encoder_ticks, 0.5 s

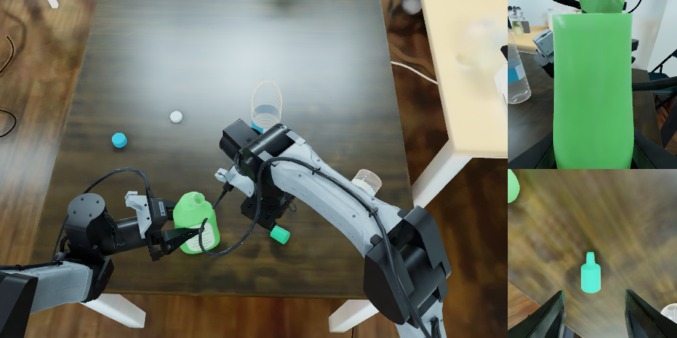R joints 43 126 110 -76 1 -14, 309 -28 91, -1 -4 -100, 84 -54 1, 51. L joints -10 90 18 56 61 11, 276 115 135, 31 -94 -13, -95 -32 4, 41. Camera 2 1 883, 45 1 -89, 3 -100 1
2533,3476,3301,1178,2060,1884,51,1940,3071,2258,2685,2745,2177,41

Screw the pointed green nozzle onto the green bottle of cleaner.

2534,3592,3397,1070,2079,1894,52,1940,3071,2258,2685,2745,2177,30
